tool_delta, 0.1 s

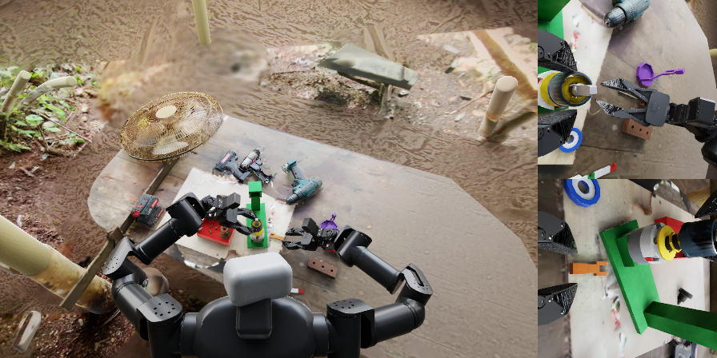R 100 1331 565, -71 64 29, 37 -1 93, 36. L -30 1210 571, 77 64 0, 0 0 -100, 46. Camera 1357, 2 83 55, 100 -2 0

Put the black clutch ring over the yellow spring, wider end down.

R500500500500500500499 L495500504500500500455
